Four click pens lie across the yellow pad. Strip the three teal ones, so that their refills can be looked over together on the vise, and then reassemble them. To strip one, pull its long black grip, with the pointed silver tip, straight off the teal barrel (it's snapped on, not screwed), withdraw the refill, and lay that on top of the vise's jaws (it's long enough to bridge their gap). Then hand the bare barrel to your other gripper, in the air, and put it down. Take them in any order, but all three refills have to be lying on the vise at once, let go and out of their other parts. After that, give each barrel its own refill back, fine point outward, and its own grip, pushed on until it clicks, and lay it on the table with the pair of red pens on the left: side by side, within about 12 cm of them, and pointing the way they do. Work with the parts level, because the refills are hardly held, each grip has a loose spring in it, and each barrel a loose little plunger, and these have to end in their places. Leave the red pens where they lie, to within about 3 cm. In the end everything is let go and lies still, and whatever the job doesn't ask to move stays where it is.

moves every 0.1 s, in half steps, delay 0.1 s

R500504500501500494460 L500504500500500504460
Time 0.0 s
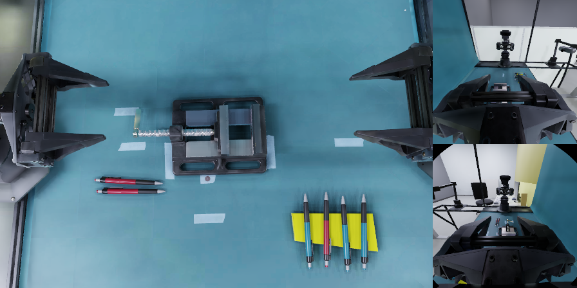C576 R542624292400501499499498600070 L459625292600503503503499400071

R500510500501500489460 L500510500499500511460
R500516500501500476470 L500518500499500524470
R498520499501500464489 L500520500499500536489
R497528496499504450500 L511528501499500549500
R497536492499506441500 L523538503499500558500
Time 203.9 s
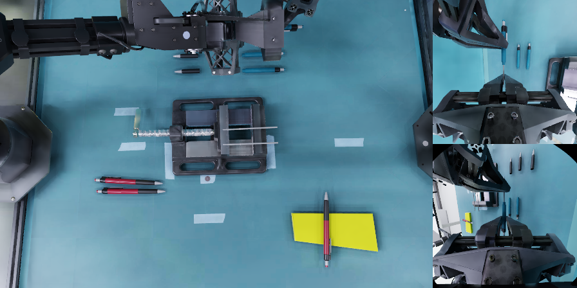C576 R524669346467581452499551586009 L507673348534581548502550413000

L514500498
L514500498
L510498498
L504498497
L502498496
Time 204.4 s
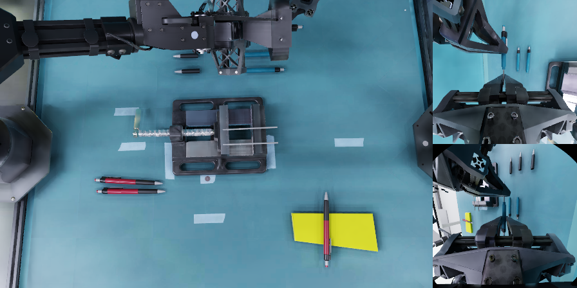C576 R524669346467581452499551586009 L509673348533581548502550413000

L502498496
hold
hold
hold
hold
hold
L504498497
hold
hold
hold
hold
L502496501
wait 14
L500498500500500500527
L500498500500500500527
L499500502500500500519
L495498506
L493502510
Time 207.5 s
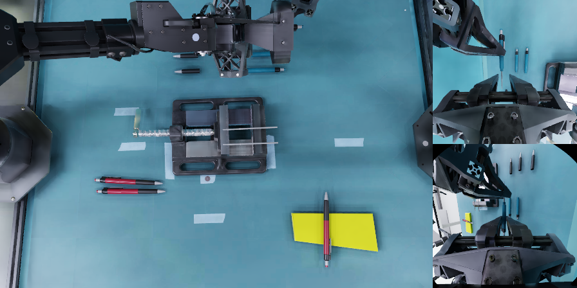C576 R524669346467581452499551586009 L510673346534581547501550413027

L495500506
L495500506
L490494502
L488486498
L484472487
L481462481
L458468490488500501500
L443474497477502501500
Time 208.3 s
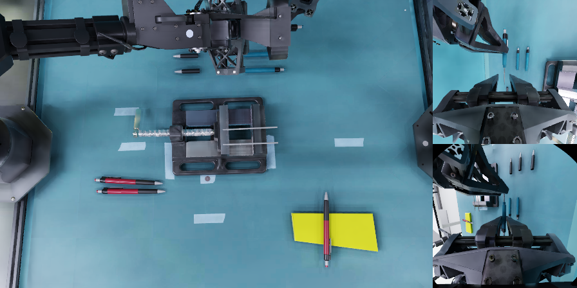C576 R524669346467581452499551586009 L507668345534582546501548412027

L408492525457500500500
L379504552440496498500
L368526564434492497500
L373544558434490497500
L416568527454492498500
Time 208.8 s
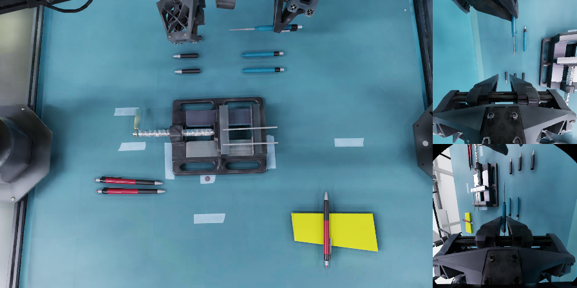C576 R524669346467581452499551586009 L483669356534593512499513401027

L457582505470496500500
L487598486483500502500
L494600486490500502500
L494582490494498503500
L494564490494498503500
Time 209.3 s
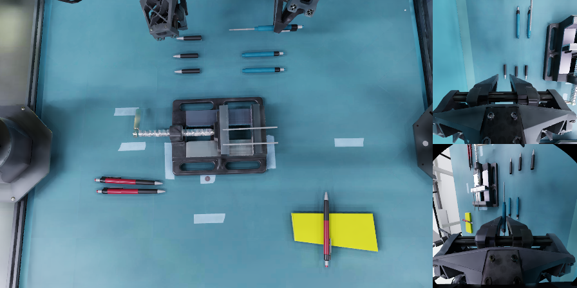C576 R524669346467581452499551586009 L479684357536593502501502400027

L493542492
L492528489
L492522489
L492520489
L492520489
